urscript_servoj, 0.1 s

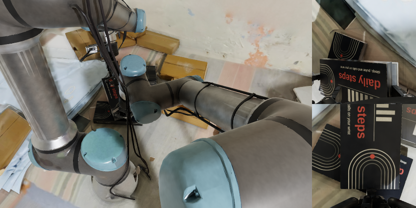R joints 154 -50 81 -133 -85 178, 189 453 42, 2 23 -97, 92 -38 -7, 1. L joints 126 -83 114 -101 -98 59, 256 611 96, -20 -32 -93, 33 87 -37, 88. Camera -117 -1 702, 49 47 -73, 69 -72 0
servoj([2.6945, -0.8659, 1.4068, -2.3255, -1.4879, 3.1044]) # right
rq_move(253) # right
servoj([2.1944, -1.4491, 1.9928, -1.7548, -1.7082, 1.0278]) # left
rq_move(0) # left

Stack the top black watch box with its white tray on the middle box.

servoj([2.6937, -0.8726, 1.4116, -2.3346, -1.4876, 3.1038]) # right
rq_move(255) # right
servoj([2.2070, -1.4201, 1.9638, -1.7491, -1.7070, 1.0402]) # left
rq_move(1) # left
